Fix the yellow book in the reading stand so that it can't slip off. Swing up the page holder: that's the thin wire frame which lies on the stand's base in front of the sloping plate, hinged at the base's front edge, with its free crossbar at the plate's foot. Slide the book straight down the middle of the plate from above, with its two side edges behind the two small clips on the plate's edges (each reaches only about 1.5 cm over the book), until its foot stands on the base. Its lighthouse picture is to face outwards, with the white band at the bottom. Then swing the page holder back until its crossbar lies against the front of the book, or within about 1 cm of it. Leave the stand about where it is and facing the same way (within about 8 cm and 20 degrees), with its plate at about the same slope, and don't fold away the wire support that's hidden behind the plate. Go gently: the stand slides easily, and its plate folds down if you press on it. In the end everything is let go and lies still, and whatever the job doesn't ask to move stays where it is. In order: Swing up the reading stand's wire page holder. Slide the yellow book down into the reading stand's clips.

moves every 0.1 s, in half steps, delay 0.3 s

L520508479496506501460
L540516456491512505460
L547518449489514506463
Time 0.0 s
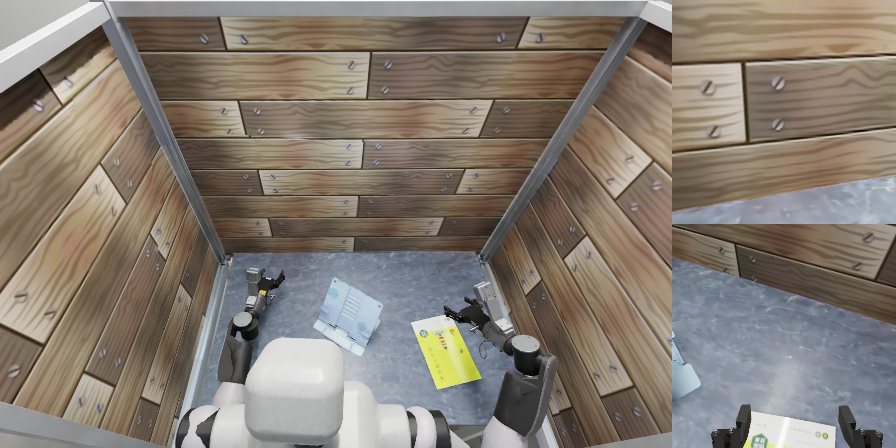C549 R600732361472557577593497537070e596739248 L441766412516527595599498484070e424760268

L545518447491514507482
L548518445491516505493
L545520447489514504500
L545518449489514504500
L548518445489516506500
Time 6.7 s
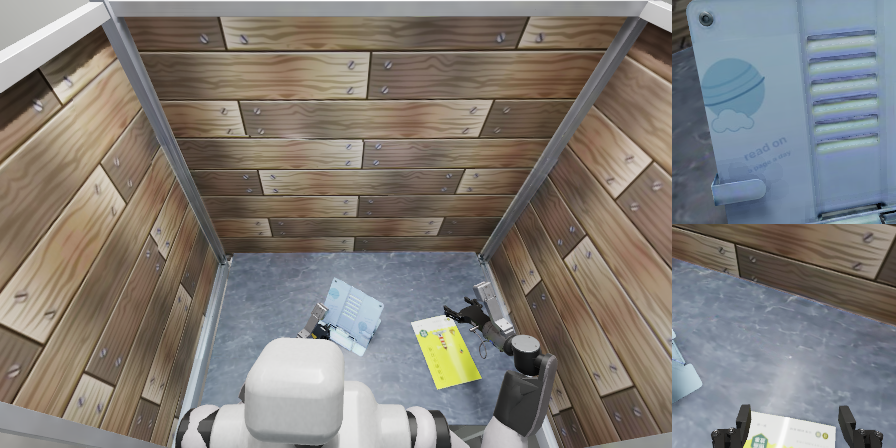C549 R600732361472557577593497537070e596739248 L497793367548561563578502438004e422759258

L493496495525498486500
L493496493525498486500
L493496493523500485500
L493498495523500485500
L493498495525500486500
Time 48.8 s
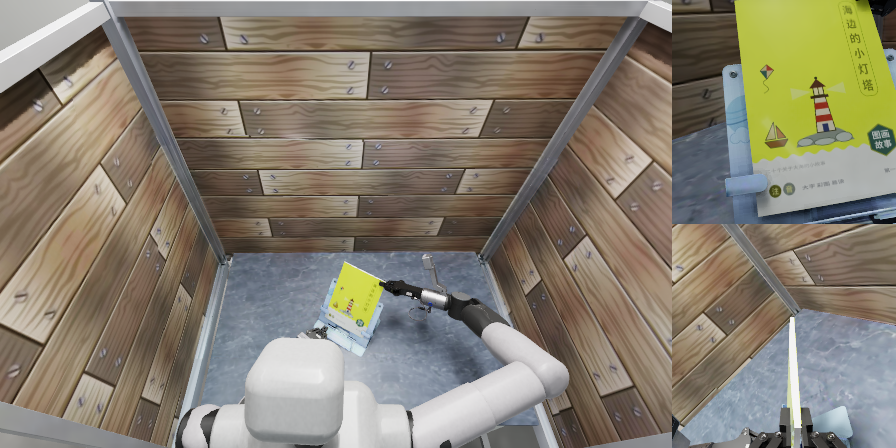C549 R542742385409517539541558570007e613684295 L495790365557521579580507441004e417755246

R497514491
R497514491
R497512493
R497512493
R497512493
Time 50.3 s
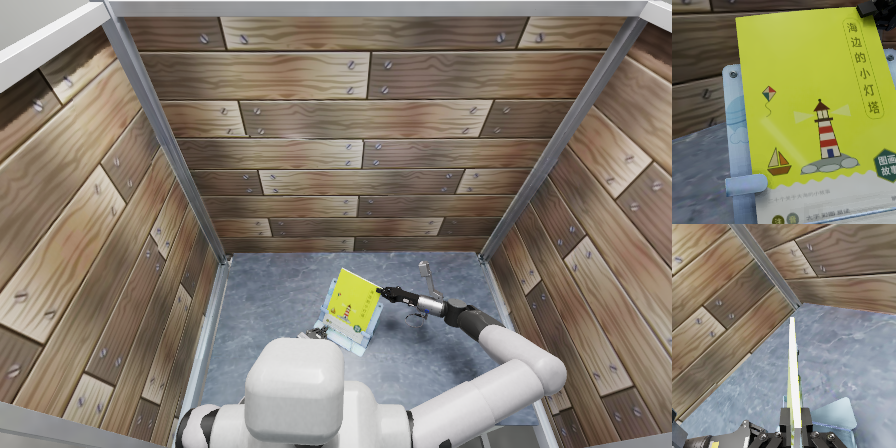C549 R540747382409517539541559570007e613684297 L495790365557521579580507441004e417755246

R500506498
R500504498
hold
hold
hold
hold
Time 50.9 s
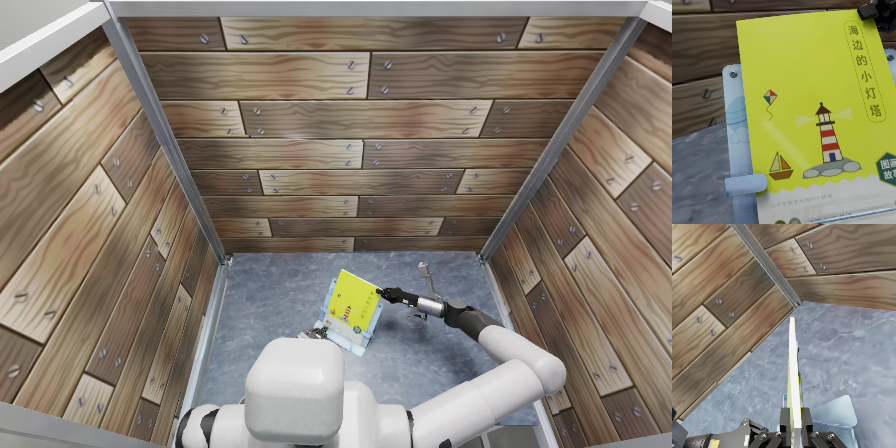C549 R540747382409517539541559570007e613684297 L495790365557521579580507441004e417755246

L502502500491500507500
L504506503482500511500
L503506505480502513500
L503506505478502513500
L504506503478500513500
L504506503478500513500
L504506503478500513500
L504506503478500513500
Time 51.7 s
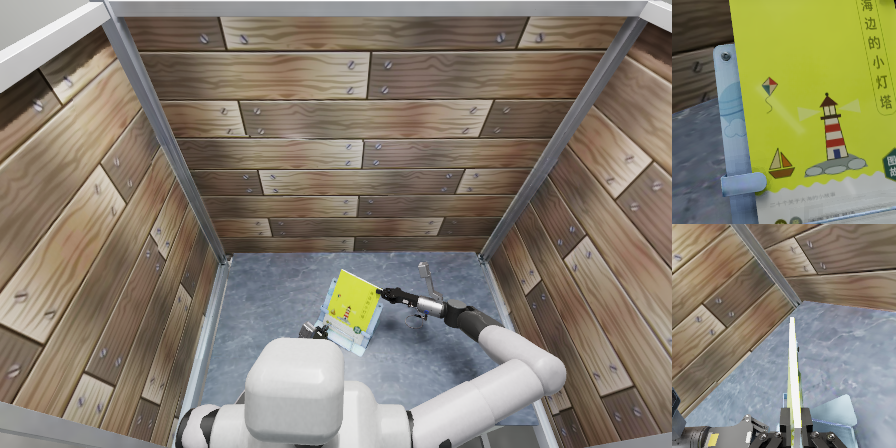C549 R540748381409517538541559570007e613684297 L496791366554539574579505439004e417756249

L504504503487502508500
hold
L502500500500500500518
L502500498500500500518
L502500498500500500513
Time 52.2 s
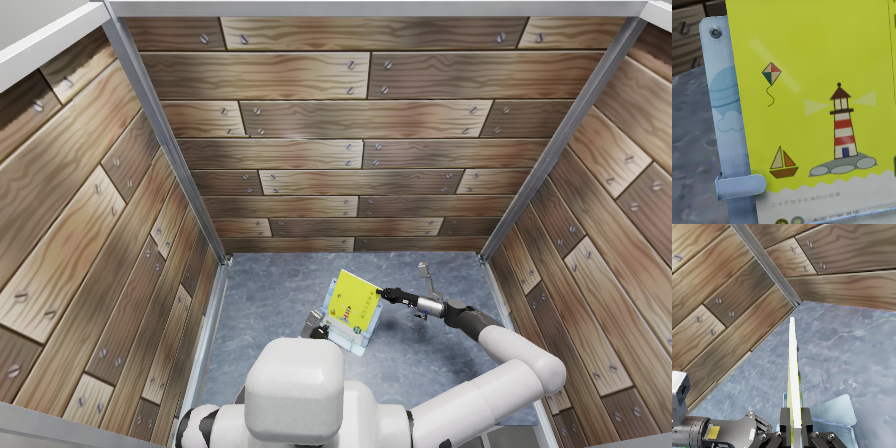C549 R540748381409517538541559570007e613684297 L496793367550555567579503439004e420758254

hold
hold
hold
hold
L487486478496500501500
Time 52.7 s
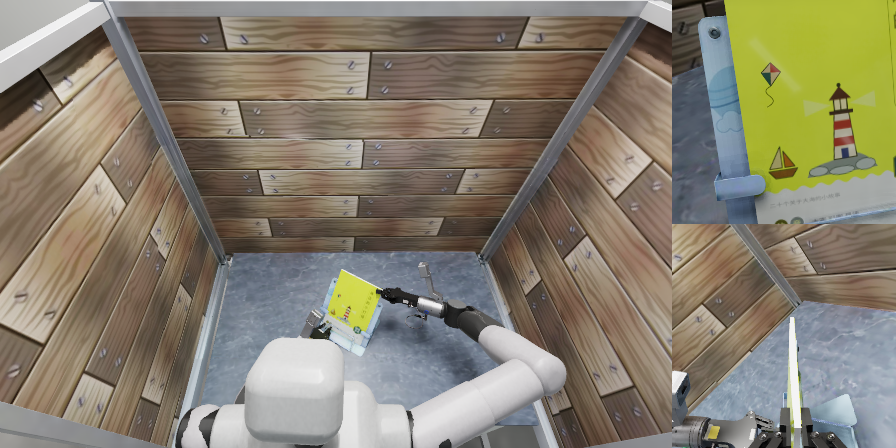C549 R540748381409517538541559570007e613684297 L496793366550555567579503439020e419757253

L475470457491500503500
L468460448489500502500
L468460446489500502500
L481476468
L493490491
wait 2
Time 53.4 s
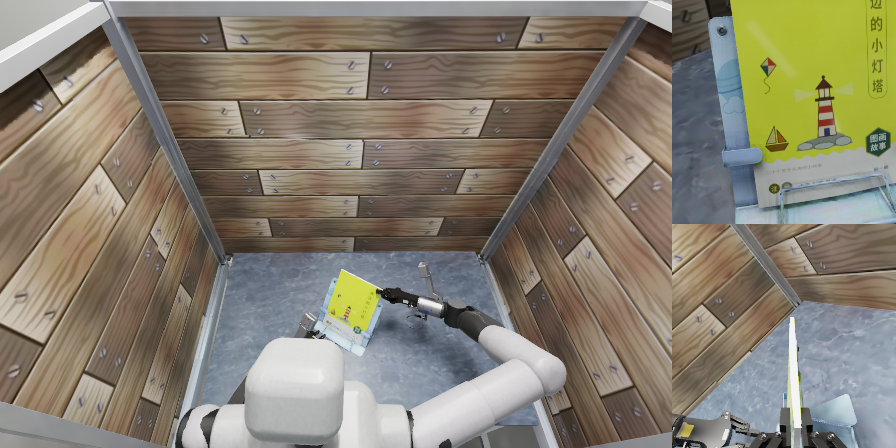C549 R540748381409517538541559570007e613684297 L490786356548562562579500439020e415755247

hold
R500500500500500500529
R500500500500500500529
R500500500498500500522
R500500500498500500506
hold
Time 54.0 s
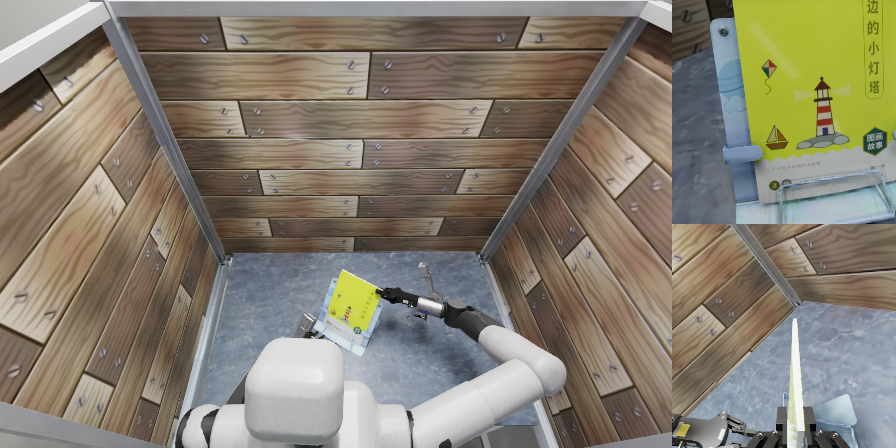C549 R540747381409517539541559570029e613684297 L490786356548562562579500439020e415754247

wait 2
R511496496
R519492493
R522490491
R521490493
R519490493
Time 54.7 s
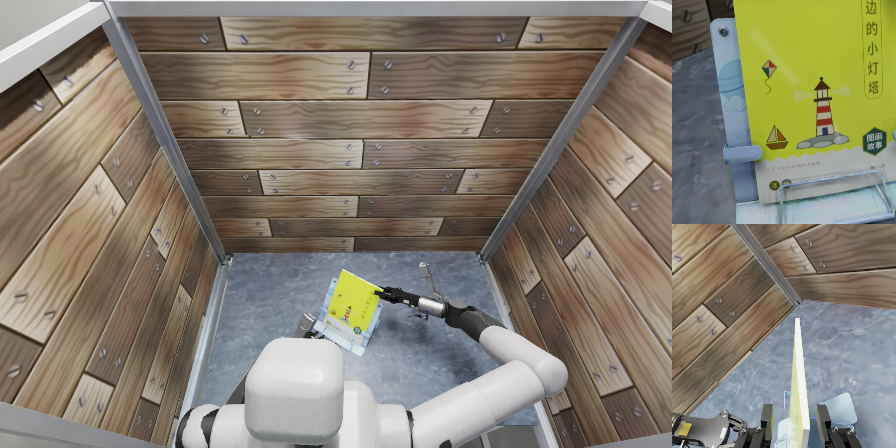C549 R541747381409517538541559569035e614684295 L490785356548562562579500439020e415754247

R517492495
R513494496
R513494496
R513494496
R513496496
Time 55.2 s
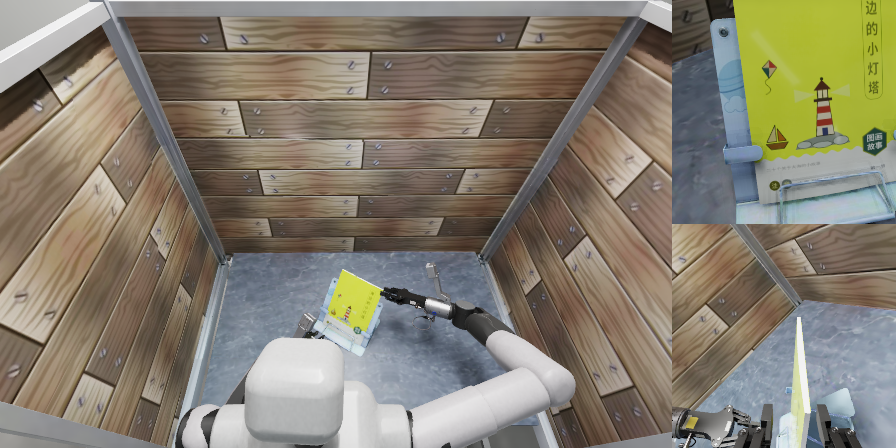C549 R545745379409517538541559569035e615684291 L490785356548562562579500439020e415754247

R513496496
R511496498
R511496498
R509496497
R511496498
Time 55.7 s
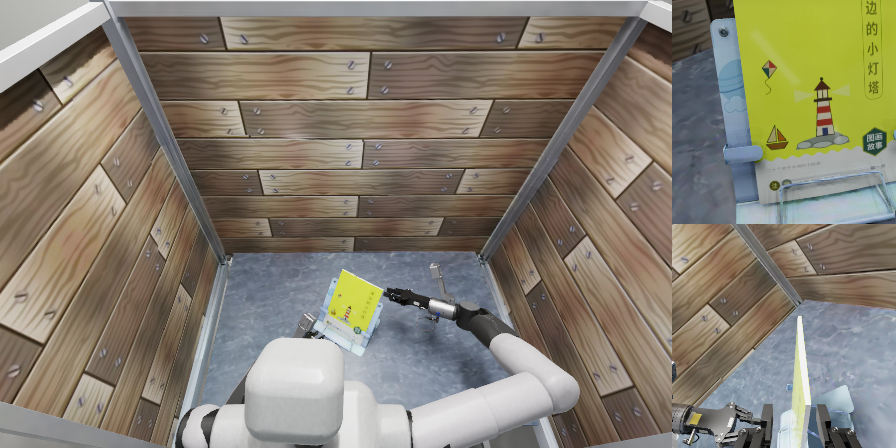C549 R548744378409517538541559569035e616684289 L490785356548562562579500439020e415754247

R509496497
R511498498
R509498497
R509498497
R509496497
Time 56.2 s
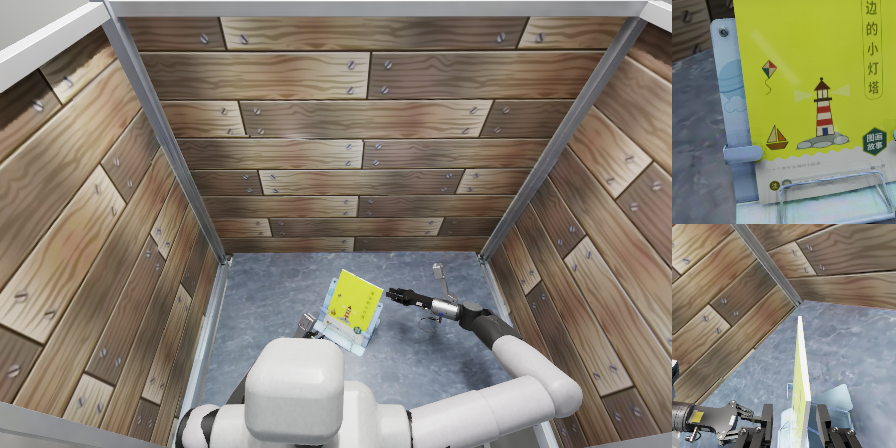C549 R550743377409517538541559570035e616684287 L490785356548562562579500439020e415754247

R509496497
R511496498
R508498499
R504500501
hold
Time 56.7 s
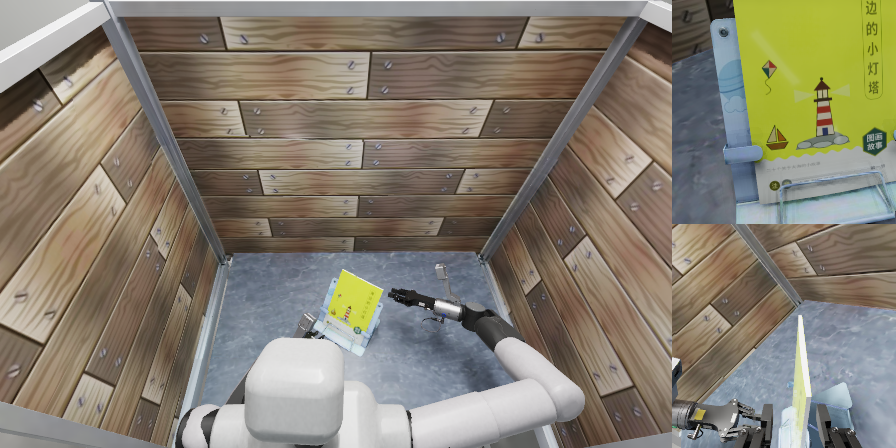C549 R552742376409517538541559570035e617684285 L490785356548562562579500439020e415754247

hold
hold
hold
hold
hold
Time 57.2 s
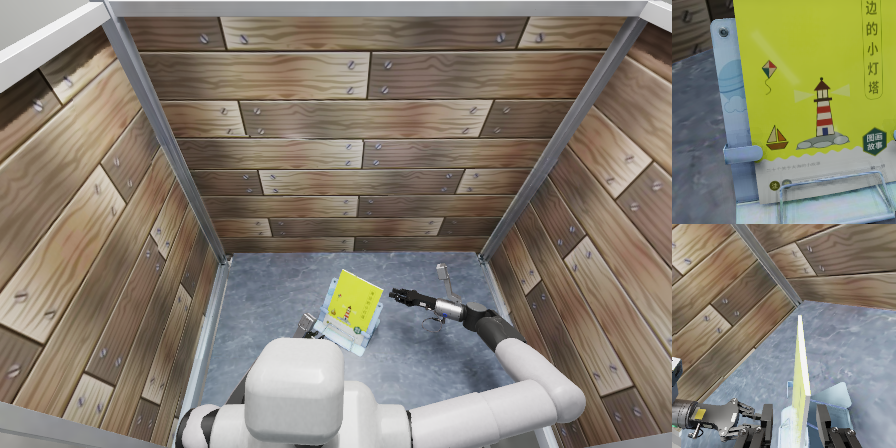C549 R552742376409517538541559570035e617685285 L490785356548562562579500439020e415754247

hold
hold
hold
hold
hold
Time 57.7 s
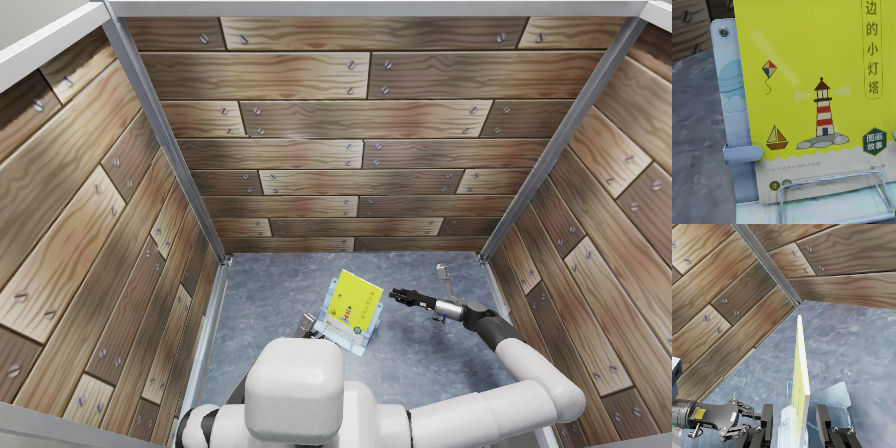C549 R552742376409517538541559570035e617685285 L490785356548562562579500439020e415754247

hold
hold
hold
hold
hold
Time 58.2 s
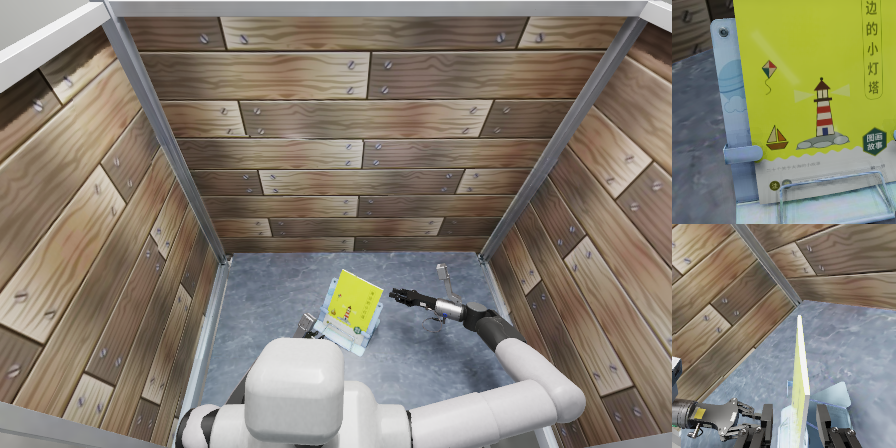C549 R552742376409517538541559570035e617685285 L490785356548562562579500439020e415754247

done
